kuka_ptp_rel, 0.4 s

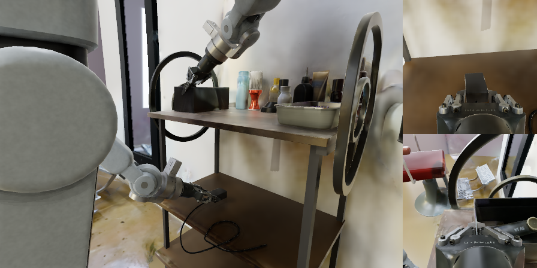R joints -158 -84 93 75 76 -9 -29, 439 253 72, -11 77 -63, 99 13 -1, 4. L joints 65 -75 14 -50 -31 -22 -20, 490 136 -312, 89 -9 -45, -11 -99 -1, 44. Camera -17 -376 83, 64 74 -21, 76 -65 0

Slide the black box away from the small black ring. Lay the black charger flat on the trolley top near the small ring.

R: PTP_REL {A1 0.66, A2 2.84, A3 -0.65, A4 2.45, A5 -0.64, A6 0.76, A7 -0.17}
R: GRIP(0.0)
L: PTP_REL {A1 3.46, A2 3.78, A3 0.11, A4 -6.98, A5 0.05, A6 1.99, A7 -0.80}
L: GRIP(9.3)
